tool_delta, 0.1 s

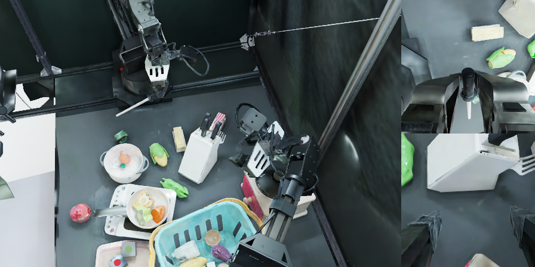R 95 850 492, -63 68 37, 53 3 85, 47. L -121 867 703, 8 98 -20, 12 -20 -97, 11. Camera 1034, 0 84 54, 100 0 0

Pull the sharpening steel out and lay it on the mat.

R509502485496501499499 L480486540508486498489
